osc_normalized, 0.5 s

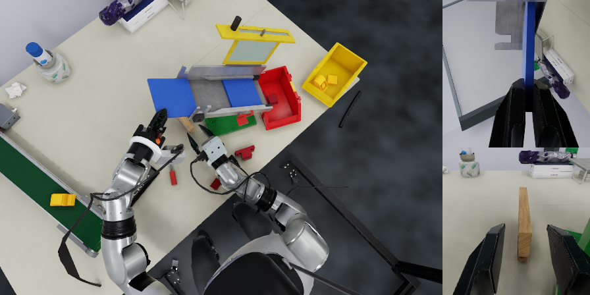R 377 -123 85, 100 3 -2, 3 -100 0, 37. L 409 -70 238, 54 -78 -30, 15 45 -88, 6. Camera 136 -33 823, 21 -16 -96, -60 -80 0

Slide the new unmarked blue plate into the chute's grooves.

[0.000, 0.000, 0.000, 0.000, 0.000, 0.000, 0.07, -0.024, -0.072, -0.054, 0.000, 0.000, 0.000, 1.00]
